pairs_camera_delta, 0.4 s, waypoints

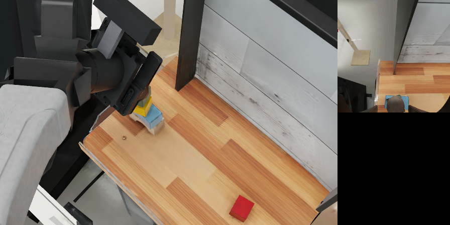R -60 -44 712, 51 -18 84, 71 64 -29, 52. Camera 773, 0 -41 -91

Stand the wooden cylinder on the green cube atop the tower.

position x=-21 y=+0 z=-61 rotation rx=+0.8 ry=+0.5 rz=+0.5 grip=-1
